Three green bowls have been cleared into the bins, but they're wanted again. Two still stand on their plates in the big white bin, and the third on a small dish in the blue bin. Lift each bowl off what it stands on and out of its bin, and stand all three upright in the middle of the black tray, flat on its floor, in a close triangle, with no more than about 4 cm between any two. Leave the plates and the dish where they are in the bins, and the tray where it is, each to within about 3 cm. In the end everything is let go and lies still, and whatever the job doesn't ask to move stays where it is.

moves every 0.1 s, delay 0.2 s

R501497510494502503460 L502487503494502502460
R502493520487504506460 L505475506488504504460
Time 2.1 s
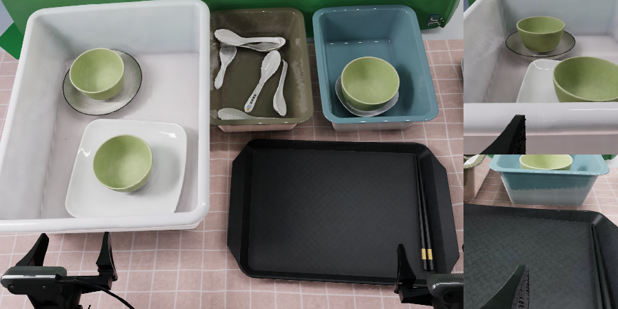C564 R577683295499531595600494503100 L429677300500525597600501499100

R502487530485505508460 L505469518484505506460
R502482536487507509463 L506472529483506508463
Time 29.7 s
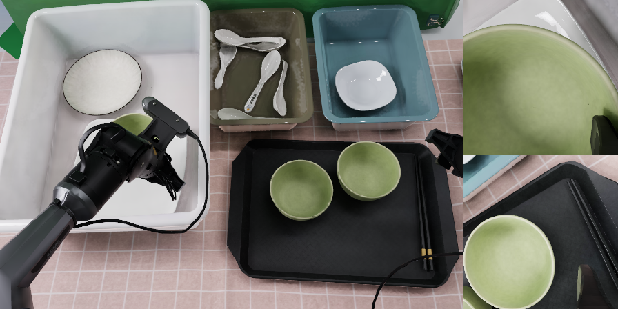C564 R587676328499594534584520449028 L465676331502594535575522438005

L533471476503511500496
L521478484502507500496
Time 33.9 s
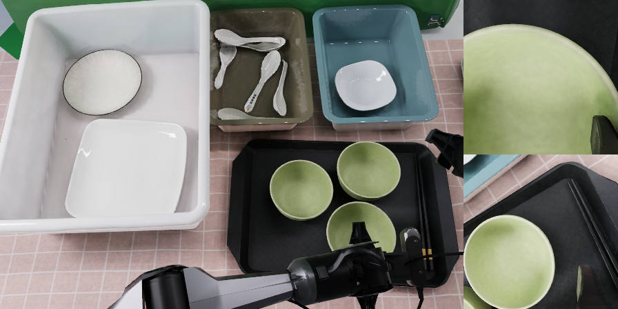C564 R587676329499594534584520449028 L552704290522596519503519402005

L501503501
L500503501
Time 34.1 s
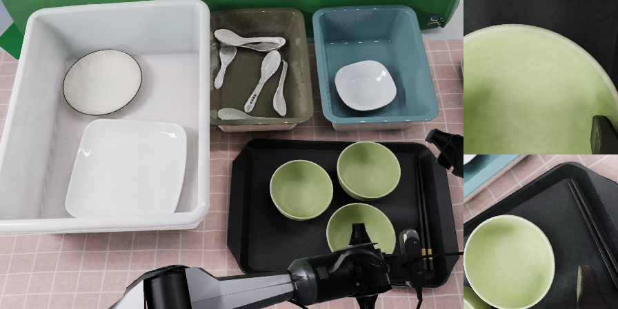C564 R587676329499594534584520449028 L552705290522596519503519402005

L500503501
hold
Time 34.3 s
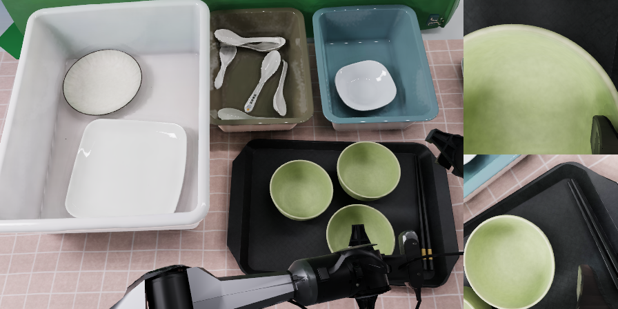C564 R587676329499594534584520449028 L552707289522596519502519402005

L500498501
L500498501
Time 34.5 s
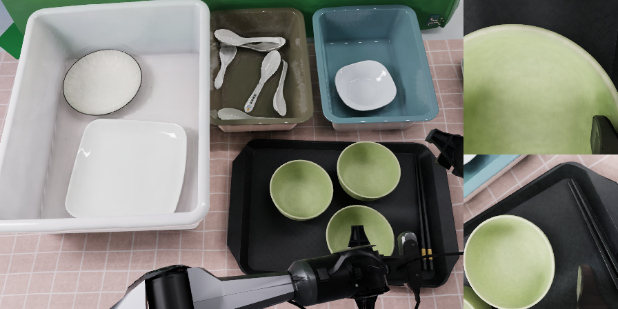C564 R587676329499594534584520449028 L552707289523596519502519402005

L499498501
L499498501
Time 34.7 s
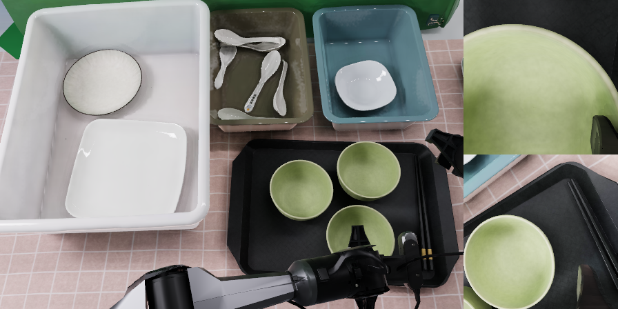C564 R587676329499594534584520449028 L552707290523596519502519402005

L500498501
hold
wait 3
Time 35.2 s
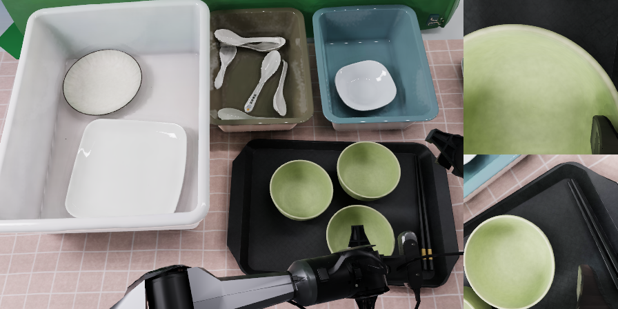C564 R587676329499594534584520449028 L552707290523595519503519402005

L499499501500500500524
L499499501500500500524
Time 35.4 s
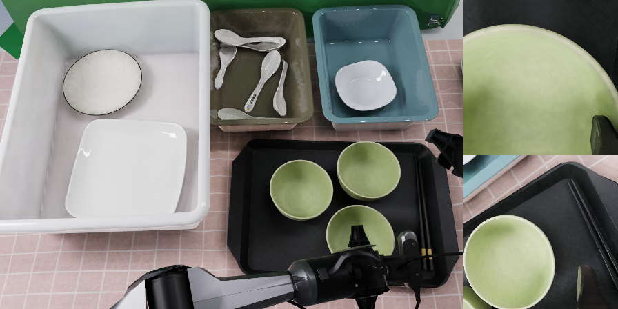C564 R587676329499594534584520449028 L552707290523595519503519402005

L499499500500500501516
hold
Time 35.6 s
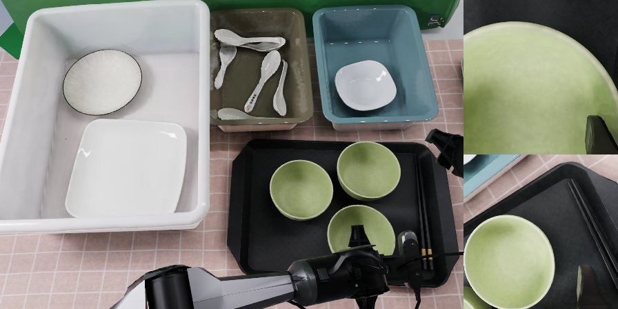C564 R587676329499594534584520449028 L553707290523595519503519402026

hold
hold
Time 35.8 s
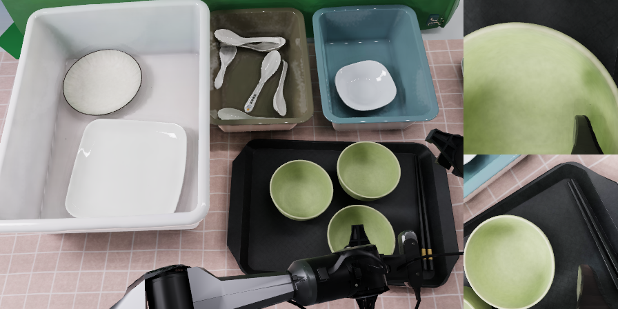C564 R587676329499594534584520449028 L553707290523595519503519402028

hold
L497488498
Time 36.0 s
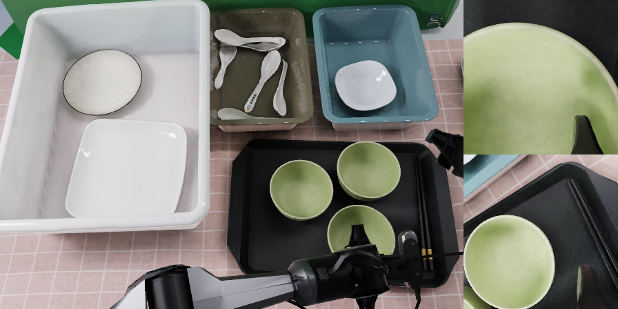C564 R587676329499594534584520449028 L553706290523595519503519402028

L496475497
L495458495500501498500
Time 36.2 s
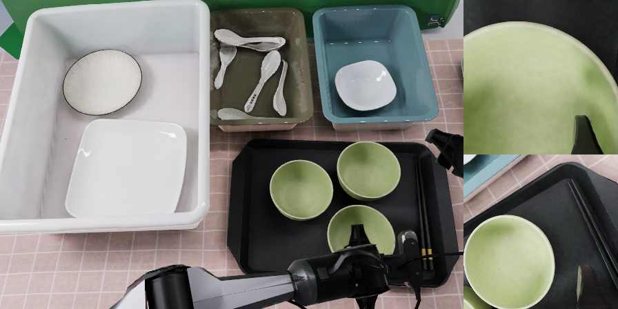C564 R587676329499594534584520449028 L552706290522596519503519402028

L494447493501501496500
L494445491501501495500
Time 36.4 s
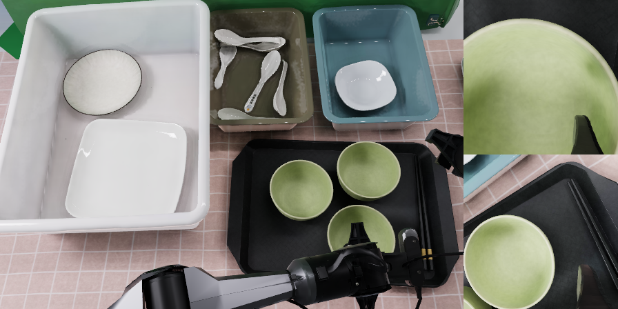C564 R587676329499594534584520449028 L551700290522595520504520402028

L494447490501501495500
L496467491500501497500
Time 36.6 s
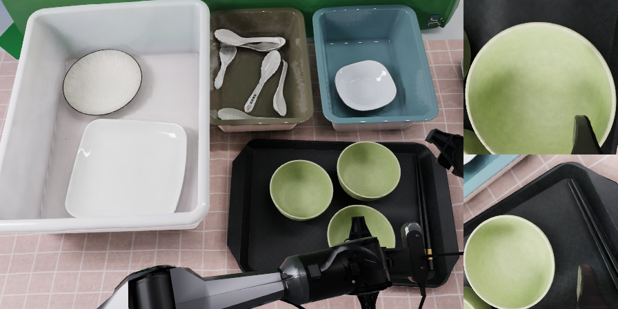C564 R587676329499594534584520449028 L551690290526594521505521402028

L498485494
L500498495
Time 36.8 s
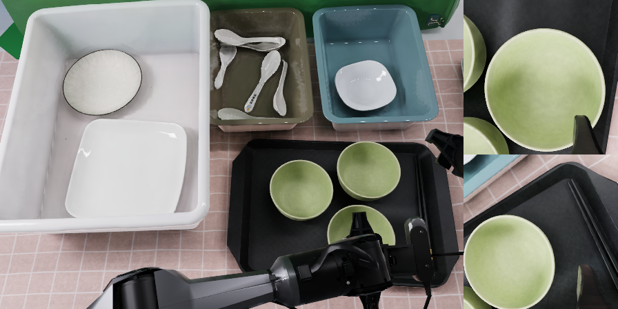C564 R587676329499594534584520449028 L550682289528593522505521402028

L500502496
L501502496
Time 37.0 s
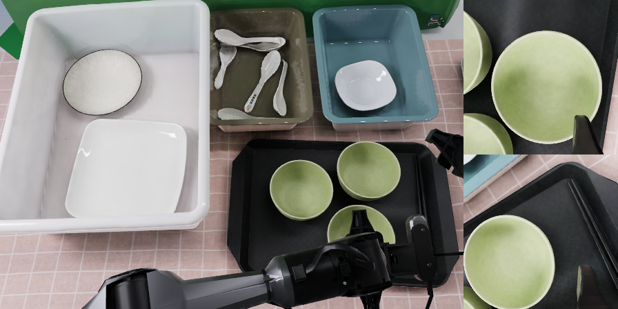C564 R587676329499594534584520449028 L550681289528593522505521402028

L501502496
L501502496
L501502497
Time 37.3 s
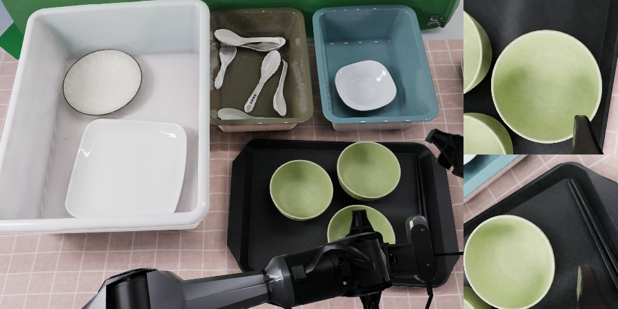C564 R587676329499594534584520449028 L550681289528593522505521402028

L500502498
L500501499
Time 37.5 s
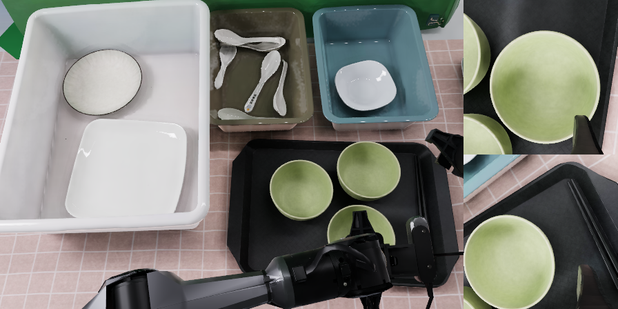C564 R587676329499594534584520449028 L550681288528593521505521402028

hold
hold
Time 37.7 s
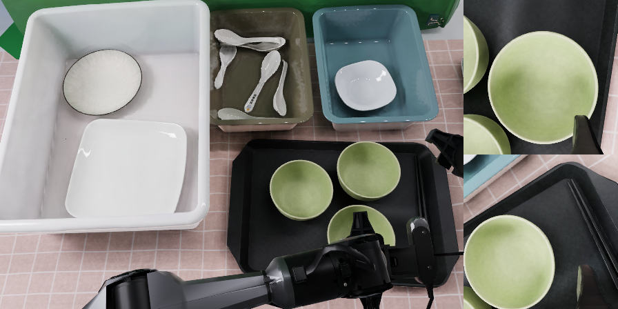C564 R587676329499594534584520449028 L550681288529593521504521402028

hold
hold
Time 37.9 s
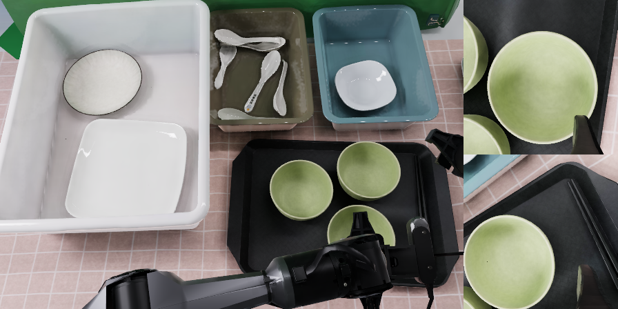C564 R587676329499594534584520449028 L550681288529593521504521402028

hold
hold
